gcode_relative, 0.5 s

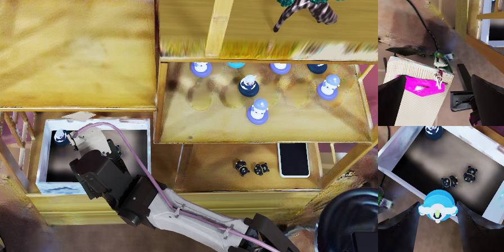R 268 96 154, 67 42 -61, 56 -83 4, 49. L 280 391 308, 45 -4 -89, -3 -100 3, 87. Camera -110 -6 1166, 43 -10 -90, -3 -100 9

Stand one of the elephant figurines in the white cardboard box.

T1 G91 G1 X42.3 Y47.5 Z-33.5 A-0.4 B1.9 C6.0 S28.3
